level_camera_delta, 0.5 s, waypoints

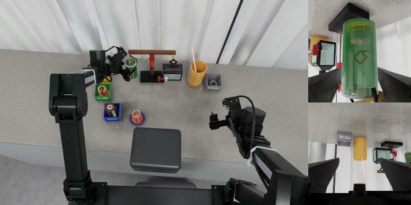R 280 736 326, -15 64 75, -98 0 -20, 84. L -110 772 586, 68 49 54, -61 -1 79, 55. Camera 920, 0 89 45, 100 0 0

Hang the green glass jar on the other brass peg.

R500500500500500500501 L501513499498500500490
